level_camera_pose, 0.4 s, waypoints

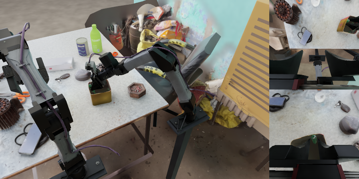R -247 747 828, -87 50 -6, -7 0 100, 29. L -411 518 571, -25 87 42, 87 0 50, 87. Camera 829, 0 68 73, 100 0 0
R438687457413550494493500600029 L397630393475587542587500550087

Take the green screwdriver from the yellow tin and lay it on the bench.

R437685457413549496495500600029
